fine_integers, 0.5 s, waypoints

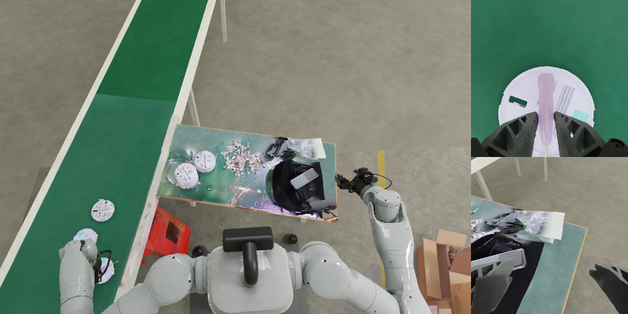R 389 -442 219, 80 15 -58, 16 -99 -3, 79. L 94 607 32, -7 15 -99, 91 41 0, 14. Camera -105 27 1299, 49 -1 -87, -5 -100 -2
38941,-44156,21938,-26989,-2015,-13945,7880,9448,60694,3165,-16271,-25261,-1311,1441

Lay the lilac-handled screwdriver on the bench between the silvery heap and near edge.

38916,-44150,21909,-26990,-2019,-13953,7880,9945,60431,7068,-16299,-25231,-1335,0
